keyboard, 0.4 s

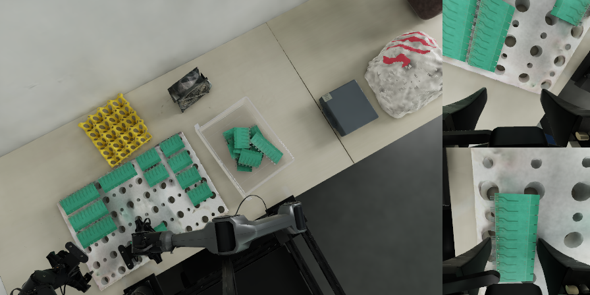R -252 1062 -176, -11 99 -12, -51 4 86, 69. L -468 983 -245, 1 100 -1, 78 -1 -63, 82. Camera 1111, 0 99 15, 100 0 0

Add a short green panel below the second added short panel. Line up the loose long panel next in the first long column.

R> d16 r30 w27 i1 q1 j1 x1 L> d10 f3 w10 e1 x1
